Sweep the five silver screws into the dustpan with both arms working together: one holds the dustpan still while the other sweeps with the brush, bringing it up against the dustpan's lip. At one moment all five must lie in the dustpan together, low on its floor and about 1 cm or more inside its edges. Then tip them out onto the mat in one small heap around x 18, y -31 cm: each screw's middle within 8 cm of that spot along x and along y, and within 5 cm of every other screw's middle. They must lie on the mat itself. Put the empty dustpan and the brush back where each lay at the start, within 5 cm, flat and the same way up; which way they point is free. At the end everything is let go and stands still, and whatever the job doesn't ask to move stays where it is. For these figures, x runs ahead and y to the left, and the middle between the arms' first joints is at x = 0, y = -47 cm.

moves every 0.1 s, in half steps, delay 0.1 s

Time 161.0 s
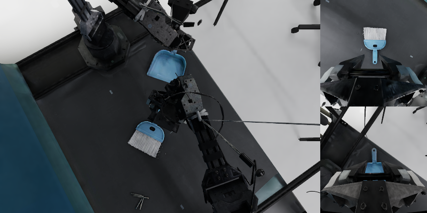C580 R512670351517588545593502463051 L498673273473588462410491544052

hold
hold
hold
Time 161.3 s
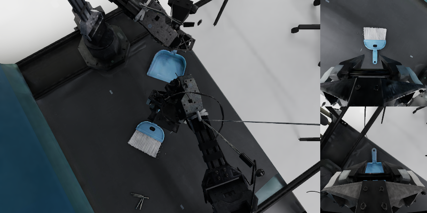C580 R512670351517588545593502463051 L498673273473588462410491544052

done
